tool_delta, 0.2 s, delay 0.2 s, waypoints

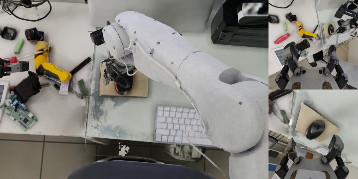R -35 858 238, -10 99 -9, 86 13 49, 119. L -316 717 229, 49 79 38, 87 -41 -27, 101. Camera 915, 0 98 22, 100 0 0

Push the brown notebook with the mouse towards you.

R503504501507496467501 L500500500500501500499
